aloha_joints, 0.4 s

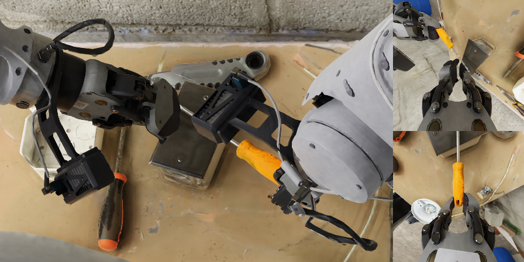R joints 22 -75 -69 -103 23 9 3, 357 -114 78, 18 29 -94, 83 -55 -2, 19. L joints 40 -60 -22 -72 157 -7 47, 412 24 107, 1 -77 -64, -1 64 -77, 0. Camera -4 -180 979, 41 18 -89, 11 -98 -14
[0.700, -1.039, -0.385, -1.253, 2.746, -0.121, 0.822, 0.00, 0.389, -1.310, -1.212, -1.805, 0.403, 0.160, 0.057, 0.16]

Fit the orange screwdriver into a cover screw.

[0.700, -1.039, -0.385, -1.253, 2.746, -0.121, 0.822, 0.00, 0.419, -1.365, -1.272, -1.719, 0.198, -0.041, 0.040, 0.00]
